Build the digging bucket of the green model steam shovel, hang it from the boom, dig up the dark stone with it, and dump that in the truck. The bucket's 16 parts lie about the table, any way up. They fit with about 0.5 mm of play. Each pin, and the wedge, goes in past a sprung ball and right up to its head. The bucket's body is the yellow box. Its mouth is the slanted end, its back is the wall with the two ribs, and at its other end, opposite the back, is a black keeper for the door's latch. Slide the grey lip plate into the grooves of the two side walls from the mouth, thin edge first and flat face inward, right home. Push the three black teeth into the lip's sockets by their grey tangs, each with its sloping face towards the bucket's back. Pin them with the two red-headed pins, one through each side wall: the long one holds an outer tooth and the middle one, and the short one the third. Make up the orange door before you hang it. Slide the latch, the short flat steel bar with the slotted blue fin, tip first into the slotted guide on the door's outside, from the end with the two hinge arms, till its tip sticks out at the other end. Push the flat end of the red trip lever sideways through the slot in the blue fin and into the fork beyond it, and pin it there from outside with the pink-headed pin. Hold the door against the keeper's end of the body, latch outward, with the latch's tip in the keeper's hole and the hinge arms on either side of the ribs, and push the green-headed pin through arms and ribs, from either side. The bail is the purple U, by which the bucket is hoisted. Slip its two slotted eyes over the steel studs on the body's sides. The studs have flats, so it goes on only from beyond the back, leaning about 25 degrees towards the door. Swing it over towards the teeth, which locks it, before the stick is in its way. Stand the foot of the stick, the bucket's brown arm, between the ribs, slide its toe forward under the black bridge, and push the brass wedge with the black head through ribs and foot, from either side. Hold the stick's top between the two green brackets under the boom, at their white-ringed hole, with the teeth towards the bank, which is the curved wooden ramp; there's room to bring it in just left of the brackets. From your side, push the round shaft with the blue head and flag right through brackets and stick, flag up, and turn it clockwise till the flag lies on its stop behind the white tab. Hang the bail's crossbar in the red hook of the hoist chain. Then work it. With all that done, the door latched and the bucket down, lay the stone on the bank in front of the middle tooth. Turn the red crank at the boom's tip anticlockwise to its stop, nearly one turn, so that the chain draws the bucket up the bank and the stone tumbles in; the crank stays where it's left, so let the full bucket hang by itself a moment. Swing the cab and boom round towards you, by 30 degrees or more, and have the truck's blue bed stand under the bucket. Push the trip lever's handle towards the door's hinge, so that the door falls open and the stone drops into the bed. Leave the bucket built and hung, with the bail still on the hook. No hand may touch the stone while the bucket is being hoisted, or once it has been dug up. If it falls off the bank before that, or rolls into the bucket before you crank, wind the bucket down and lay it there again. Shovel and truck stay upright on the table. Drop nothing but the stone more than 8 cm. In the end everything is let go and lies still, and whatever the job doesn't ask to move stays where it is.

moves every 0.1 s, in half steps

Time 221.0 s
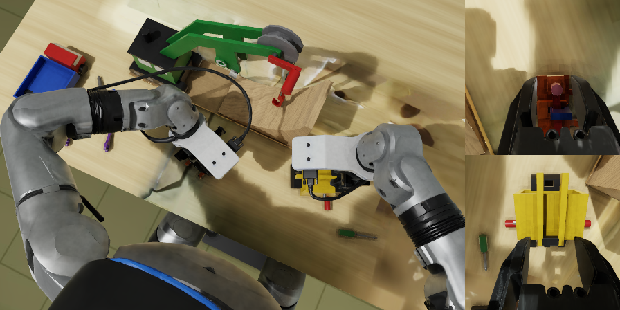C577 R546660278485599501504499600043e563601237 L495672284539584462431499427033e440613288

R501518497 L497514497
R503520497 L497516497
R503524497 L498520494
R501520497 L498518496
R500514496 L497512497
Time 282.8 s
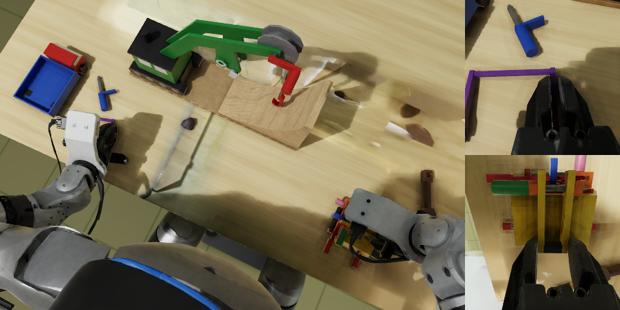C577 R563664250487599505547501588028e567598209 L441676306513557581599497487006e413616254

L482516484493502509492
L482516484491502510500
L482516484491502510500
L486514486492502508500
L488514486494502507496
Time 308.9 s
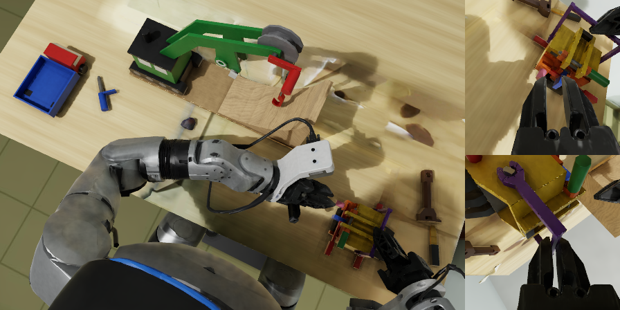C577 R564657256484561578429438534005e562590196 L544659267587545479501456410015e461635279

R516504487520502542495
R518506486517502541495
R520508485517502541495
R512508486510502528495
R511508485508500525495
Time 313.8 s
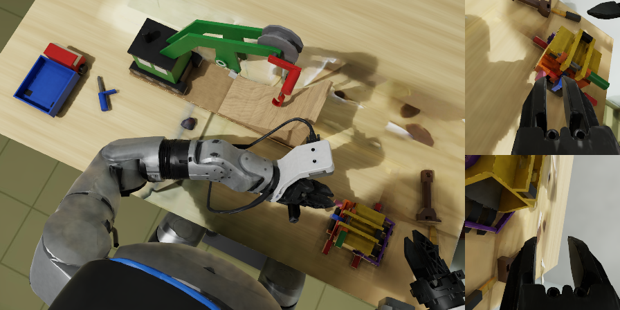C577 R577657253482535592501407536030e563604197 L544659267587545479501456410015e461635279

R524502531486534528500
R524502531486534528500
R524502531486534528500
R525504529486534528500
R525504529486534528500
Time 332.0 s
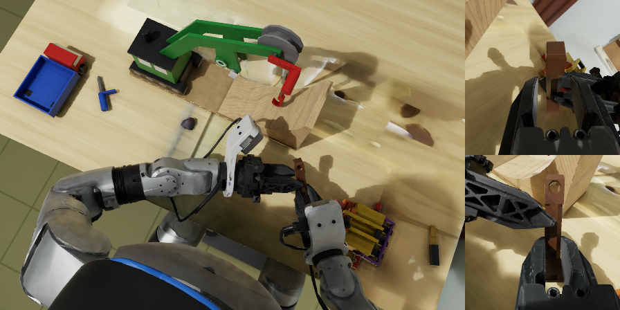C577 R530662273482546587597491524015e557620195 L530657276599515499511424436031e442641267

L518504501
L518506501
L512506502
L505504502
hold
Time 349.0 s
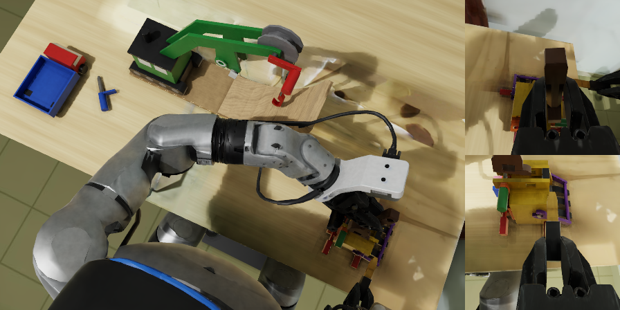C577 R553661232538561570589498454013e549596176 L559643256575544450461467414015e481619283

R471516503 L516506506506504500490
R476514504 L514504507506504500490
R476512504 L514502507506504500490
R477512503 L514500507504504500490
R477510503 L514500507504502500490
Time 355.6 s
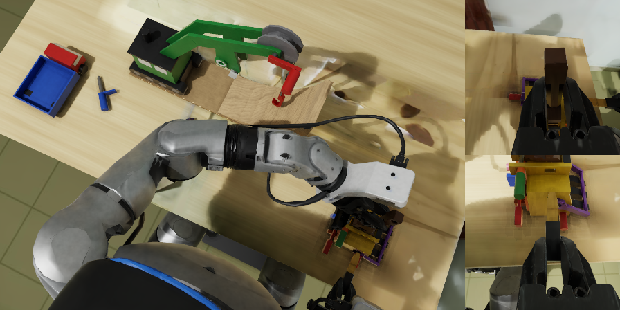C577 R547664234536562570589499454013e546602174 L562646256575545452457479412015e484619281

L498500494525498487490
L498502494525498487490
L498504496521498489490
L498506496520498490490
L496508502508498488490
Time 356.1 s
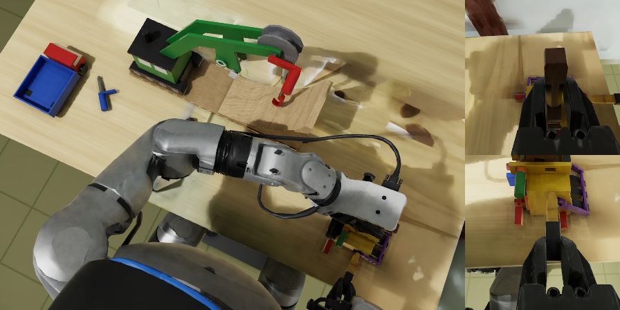C577 R547664234536562570589499454013e546602174 L561648255579546459456496410015e482621282

L496508506499498483490
L495506509493500479490
L494506507493500477490
L502506504496498486490
L510504502500498494490
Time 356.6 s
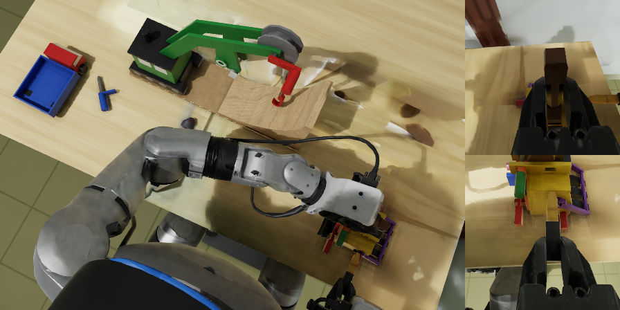C577 R547664234536562570589499454013e546602174 L560649255584533457456497410015e478626281

L513506501
L515506500
L514506498
L514504498
L510506502
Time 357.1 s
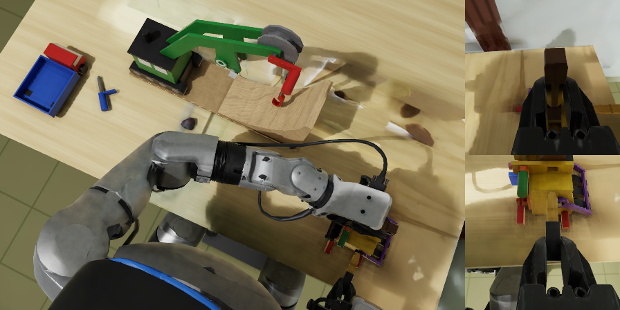C577 R547664234536562570589499454013e546602174 L563649254585532457456497410015e480626279

L503506503
L502504504
L502504504
L500506504
L500504504
L502504504
L502504504
L500506504
L500506504
L502504504
L502504504
L500506504
L500504504
L502504504
L502504504
L500506504
L500504504
L500504504
L500504504
L502504504
L500506504
L500506504
L500504504
L500504504
R507474506 L502504504
R513448510496500502490 L500504504
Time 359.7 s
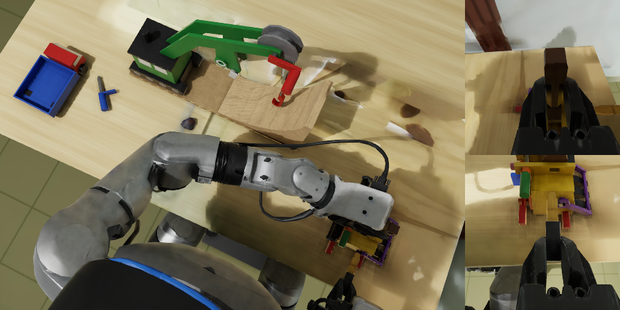C577 R548662234536563569589498455013e547600174 L563649254585532458456498410015e481626279

R518462516 L500504504
R515488520501502502490 L500504504
R514510514 L500504504
R511516506496500500490 L502504504
R510518504 L502504504
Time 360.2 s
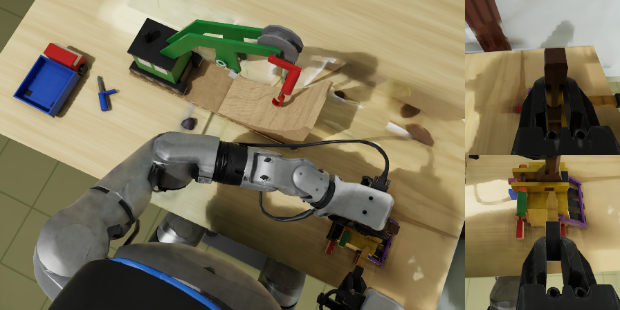C577 R550660237536563569589499455013e550597177 L563649254585533458456498410015e481626279

R510518504496498500490 L500504504
R510518502 L500504504
R507514501 L502504504
R504508500 L502504504
R503504501 L500504504
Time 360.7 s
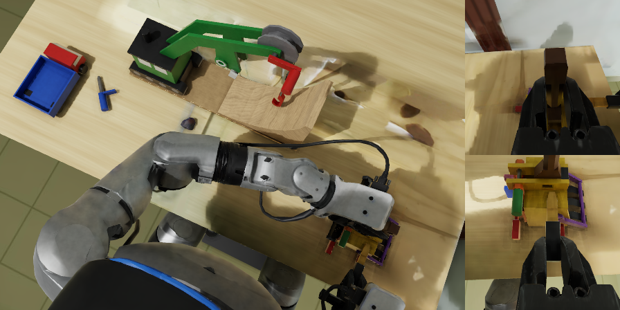C577 R552663237535564568589498455013e551599177 L563649254584533458456498410015e481626279

L500504504
L500504504
L502504504
L502504504
L500504504
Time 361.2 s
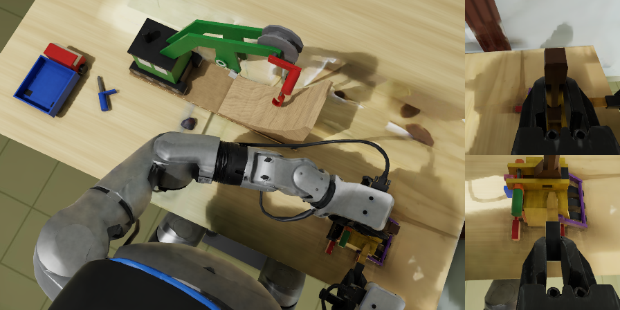C577 R552663237535564568589498455013e551599178 L563649254584533457456498410015e481626279

L500504504
L502504504
L501504502
R500504504499500503490 L500504504
R498506510498500505490 L500504504
R496508510499500507490 L500504504
R496506510 L501504502
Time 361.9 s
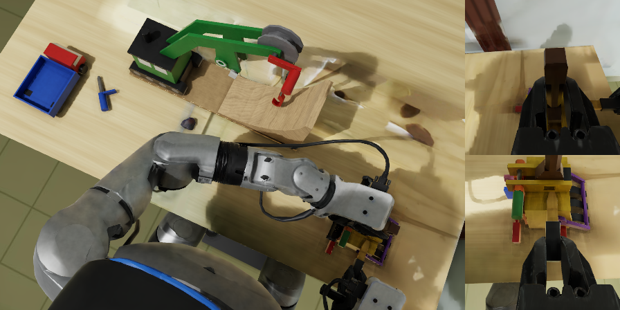C577 R552664239534566567589499455013e551600178 L563649253584533457456498410015e481626279

R500504511 L501504502
R502502510 L502504504
R502500510 L500504504
R501498508 L500504504
R500498504 L501504502
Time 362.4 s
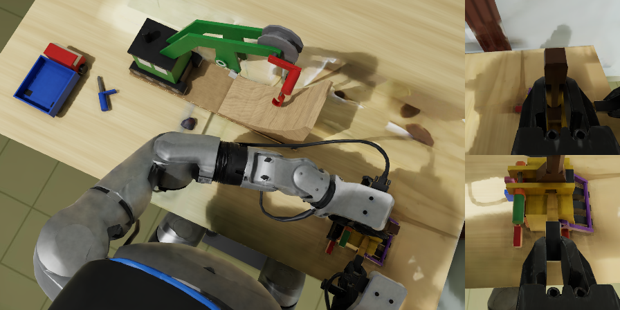C577 R552664240533566567589501455013e552601179 L563649254584533458456498410015e481626279

hold
L500504504
L500504504
L501504502
L501504502
L499504503
R500498500 L499504503
R497496499 L501504502
R498496501
R501498502 L499504503
R503498503 L499504503
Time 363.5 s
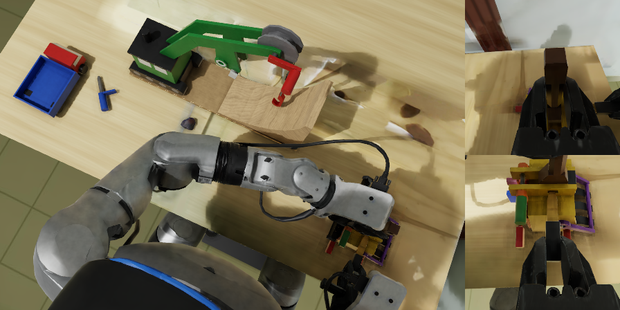C577 R552664241533566567589501455013e552601179 L563649254584533458456498410015e481626279

R504500505 L499504503
R506500508
R508498514501500497490
R509498516
R510500518
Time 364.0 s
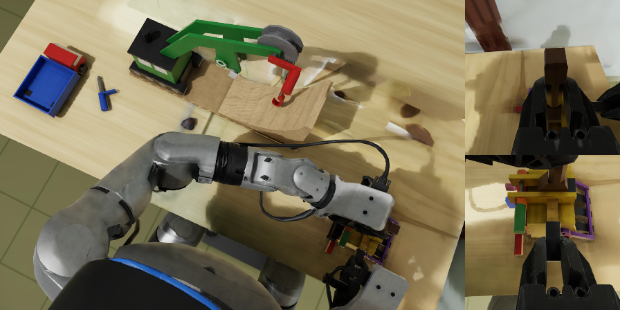C577 R553664243534566567589500455013e553602180 L563649254585533458456498410015e481626279

R510500520502500499490
R510500520
R510498520
R511498521
R509498522
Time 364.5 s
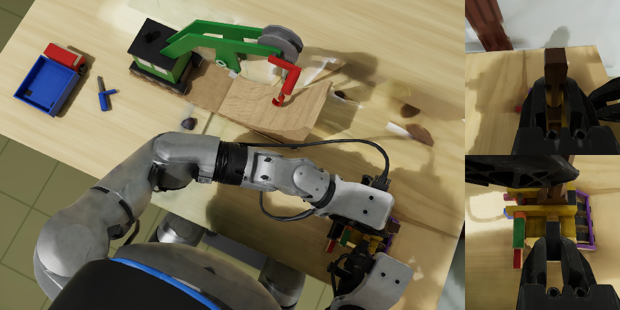C577 R555664247534566567589500455013e554604182 L563649254585533459457499410015e481626279

R510498524503498501490
R510496524504498500490 L500502494
R513494525506496498490 L498500490
R511490526507496497490 L496500486498506501490
R510488528509494496490 L497500482496506502490
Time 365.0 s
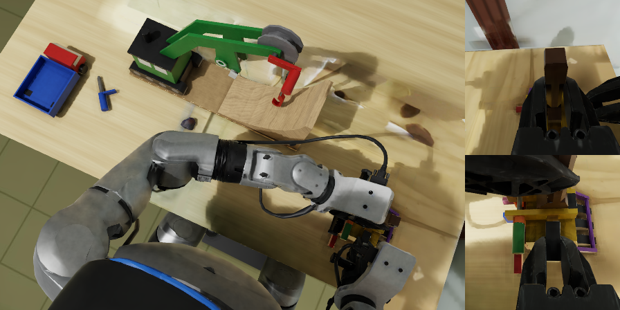C577 R556664251532565568590500457013e555606183 L564649257587533462460500408015e481626279

R509488522507496497490 L496500480496508502490
R507490517508498499490 L497500482496508502490
R504488514506500500490 L496502480496508502490
R504488514506500500490 L496502480496508502490
R503490507 L496500480496506502490
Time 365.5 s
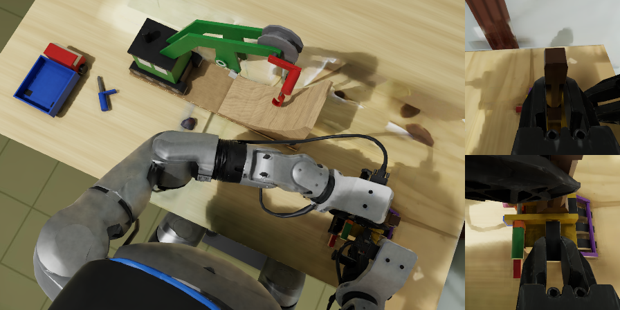C577 R557664252532565569590501457013e555606184 L564649257587533462460500408015e481626279

R500492500504500498490 L496500480496506502490
R500494496502502499490 L496500480496508502490
R499494492 L497500482498506501490
R500496496 L498502484
R500494496499502498490 L499502487
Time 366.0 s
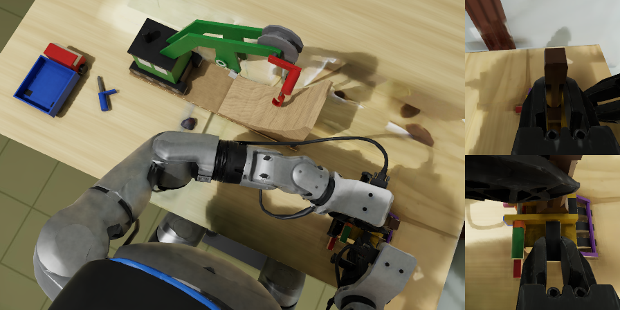C577 R556664250532565569590501456013e555606183 L563649255586533460458499409015e481626279

R501498491 L500500489
R499498492 L498502490
R499496498 L499502492
R500496500 L500502496
R500496500 L498502496
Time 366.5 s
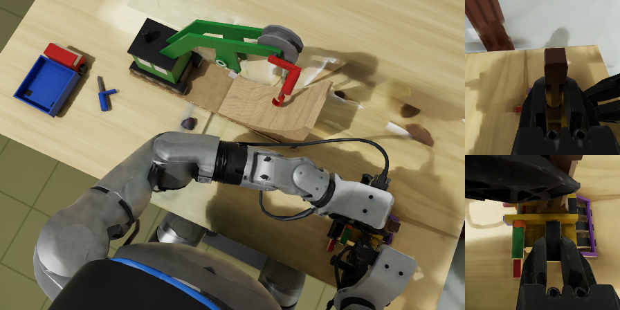C577 R556664249533566568590501456013e555605183 L563649254585533459457499410015e481626279

R501496502 L498502496
R501496502 L498502496
R501496502 L498502496
L498502496
R501496502 L500500496
L500502496
L498502496
hold
R501496502
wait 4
R504496509
R504494516504498498490
R505494522506496498490
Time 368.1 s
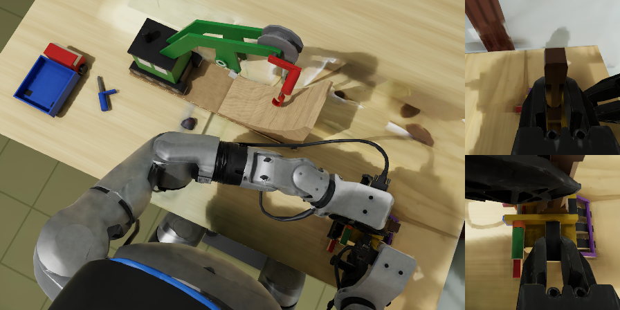C577 R557664250533566568590500456013e555605183 L563649255586533460458499409015e481626279

R506492526508496499490
R508490529511496500490 L498500496
R507488532511496500490 L499500492
R508486534512496497490 L496500486496506502490
R508484536512496497490 L497500482496508502490
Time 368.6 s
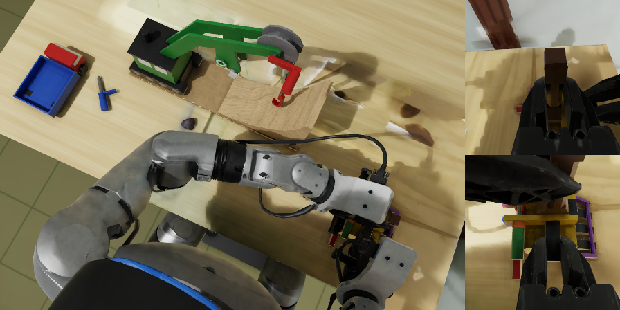C577 R557664253532564570591500459013e555607184 L564648258587533464461501408015e480626279

R508484529512496497490 L495502478496510502490
R507484523511498500490 L495500474496510502490
R506484519511498500490 L494500470494512502490
R506484519511500500490 L494500470494512502490
R503486512506500500490 L496500469494512502490
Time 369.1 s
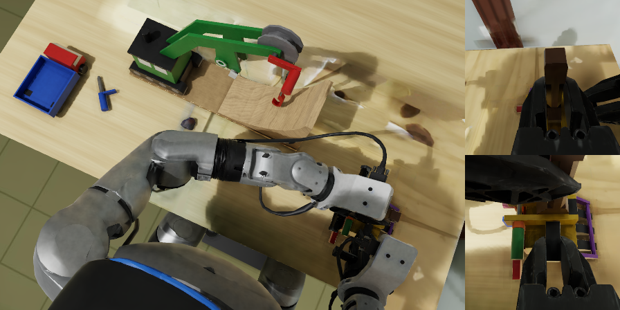C577 R557664254531564571591500460013e556608184 L564649259588533465462501407015e480626279

R502490504504502500490 L496500469494512502490
R501490502 L494500470494512502490
R499492498504504500490 L495500472496510502490
R498494496502504499490 L495500474496508502490
R500496494 L496500476496508502490
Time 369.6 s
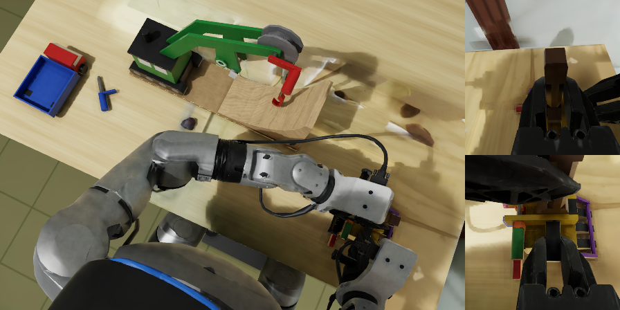C577 R557664252532564570591501458013e555607184 L564648257586533462460500409015e481626279

R499498492500502500490 L496500480496508502490
R498500490498504501490 L497500482496506502490
R498502490 L496500486
R497502493 L498500490
L499500492
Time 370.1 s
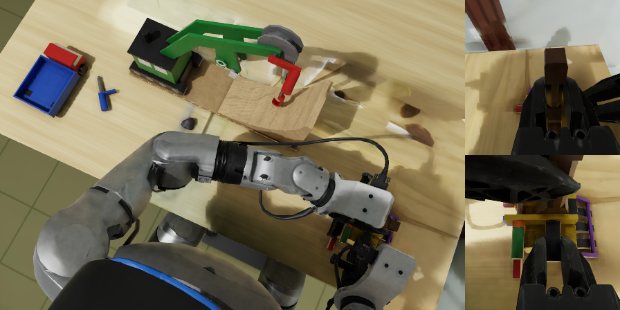C577 R556664250533565569590501456013e555606183 L563649255585533460457500410015e481626279

L500500494
L500502494
L500502494
L500500496
L500500496
L500500496
L500500496
R494490485498500501519 L500500496498502501515
R488478470498500501519 L500500494498502501514
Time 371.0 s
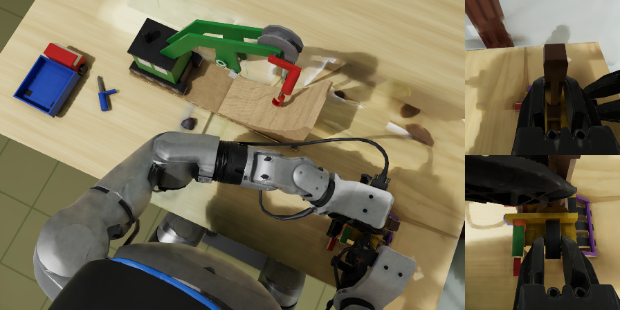C577 R556664248533565568590501456023e554605182 L563651255584536460457498410022e481626279

R485466465504496500514 L500498496497502499511
R489460468514492498500 L507480495497502493500
R496468480524480496500 L489474505499500492500
R505476491531470496500 L473466513499500492500
R514486492532466493500 L454458519501504493500
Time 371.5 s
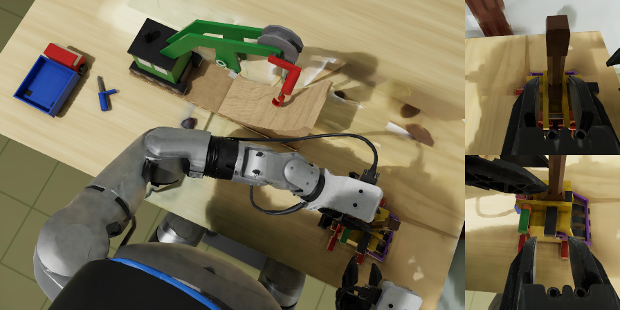C577 R554658242524556579594505468030e553596180 L558651258584538461458498409028e476626282

R514492488532466493500 L445452519502506495500
R512496488526470495500 L436454524509510501500
R512500488522474495500 L435454521514514503500
R511502489516478498500 L437458520516516506500
R516504491516480498500 L435462521516514506500
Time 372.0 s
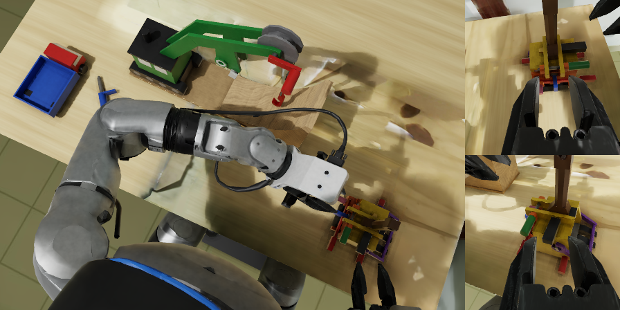C577 R555656242506538592599506491030e550601177 L543648266578549461454503411028e464619289

R517502495516480498500 L436464523516514506500
R520502496516482498500 L436464524516514506500
R522504500514482498500 L436464524518516506500
R523504503514482498500 L435464527518516508500
R523504503514482498500 L437466526518516508500
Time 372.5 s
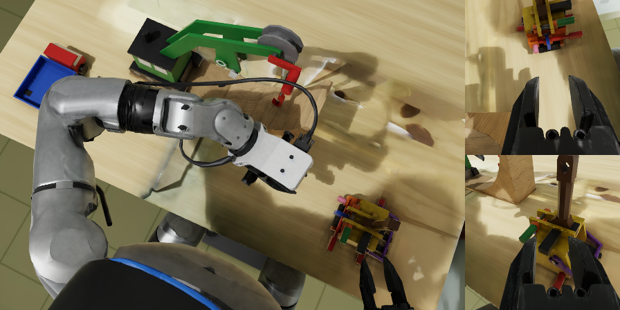C577 R557655244489523597599505510030e550609179 L527644273568562462446508416028e452609292

R526504504514482498500 L438470528518514508500
R526502506516482498500 L436472529521514509500
R527502508514484498500 L435474531521516509500
R529500507516484498500 L435474531521516509500e454474484
R532500508516484498500 L435474531521516509500e456478482
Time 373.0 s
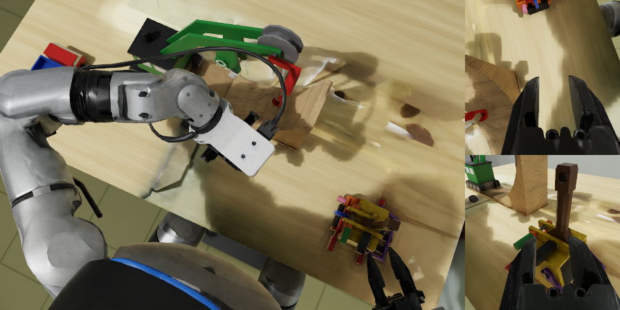C577 R559654247472509596596501528030e550619185 L510641281557575466438511422028e441601290

R532500508517484499500 L438470533523516508500
R527502502508492499500 L437476535523516508500
R522502495 L437478535524518510500
R514500492 L437482535524518510500
R514498496 L434490539524518512500
